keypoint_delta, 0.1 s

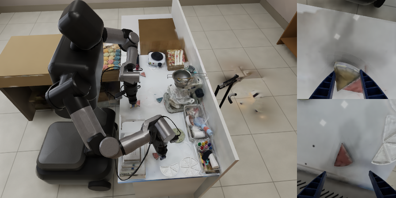R 55 1066 438, -1 100 0, 39 0 -92, 74. L -113 1108 820, -1 100 0, -28 0 96, 40. Camera 1142, 0 79 62, 100 0 0

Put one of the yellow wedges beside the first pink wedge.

R500500500502500496499500504 L508514506504499492497499512
